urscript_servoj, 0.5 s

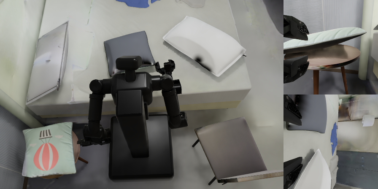R joints 44 -10 -7 -150 -11 24 4, 381 -234 215, 96 13 -24, 14 -99 2, 82. L joints 60 9 -3 -90 17 23 84, -214 483 -39, -12 97 -22, 2 -21 -98, 45. Camera -817 -131 1953, 46 4 -89, -3 -100 -6
servoj([0.7656, -0.1722, -0.1301, -2.6109, -0.1865, 0.4205, 0.0624]) # right
rq_move(0) # right
servoj([1.0416, 0.1514, -0.0591, -1.5721, 0.3004, 0.3996, 1.4631]) # left
rq_move(116) # left

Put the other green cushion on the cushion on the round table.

servoj([1.2170, 0.2773, -0.2066, -1.7562, 0.1603, 0.3180, 1.4043]) # left
rq_move(115) # left
